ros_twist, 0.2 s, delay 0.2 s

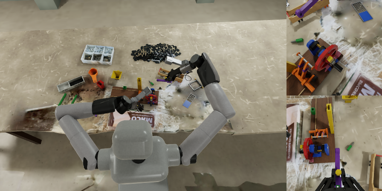R 528 -208 188, 10 60 -79, 97 -24 -6, 11. L 370 -28 94, 34 -40 -85, -84 -53 -9, 0. Camera -122 -22 1145, 48 -1 -88, -5 -100 -1

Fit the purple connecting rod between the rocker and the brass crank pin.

right_twist: {linear: {x: -0.104, y: 0.221, z: 0.050}, angular: {x: -0.77, y: 0.19, z: 0.24}}
right_gripper: {position: 0.000}
left_twist: {linear: {x: -0.005, y: 0.004, z: -0.005}, angular: {x: 0.01, y: 0.01, z: -0.01}}
left_gripper: {position: 0.000}
